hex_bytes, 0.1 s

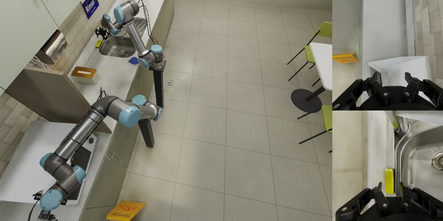R -751 1211 1614, -52 85 10, 83 53 -16, 58. L -624 1002 4, -53 85 2, -83 -53 19, 88. Camera 1293, 0 87 49, 100 0 0

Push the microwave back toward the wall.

80080080080080080055F802808806800800800002
